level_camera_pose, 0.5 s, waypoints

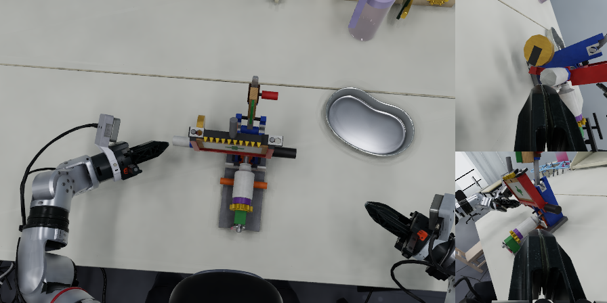R 230 784 144, -82 2 57, 50 51 70, 0. L -117 857 271, 87 25 43, 42 -83 -36, 0. Camera 925, 0 96 29, 100 0 0
R558696286418502557550551570000 L471714318587525543542417464000

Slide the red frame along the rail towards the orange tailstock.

L470713319587524544542417463000
